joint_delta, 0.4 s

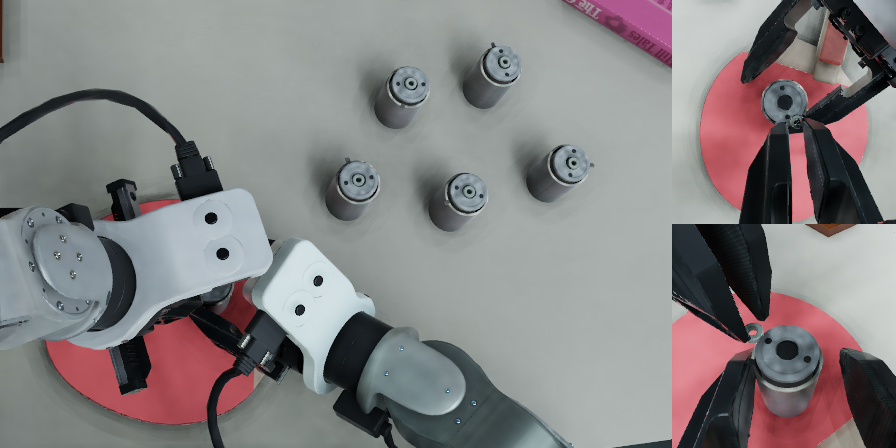R joints -24 -55 38 -19 47 16 10, 285 -41 46, 54 74 -40, 81 -59 -1, 45. L joints -87 39 -62 -7 -78 69 -7, 268 -26 86, 12 -47 -87, -97 -25 1, 7. Camera 147 -3 733, 24 -17 -96, -6 -98 16

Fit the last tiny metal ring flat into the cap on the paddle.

R500500500500500500500501 L496481489526526480479496
